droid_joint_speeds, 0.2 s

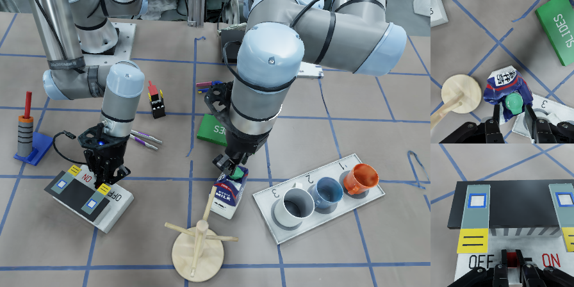R joints 100 -62 120 -178 -112 35, 595 -240 55, 49 -30 -82, -52 -85 0, 15. L joints -103 -115 -75 -79 90 123, 618 93 238, 1 0 -100, -69 72 0, 35. Camera 881 -1 772, -51 8 -86, 2 100 8

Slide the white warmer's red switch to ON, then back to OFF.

[0.01, 0.01, -0.02, 0.01, -0.01, 0.01, 1.00, 0.00, 0.00, 0.00, 0.00, 0.00, 0.00, 0.60]
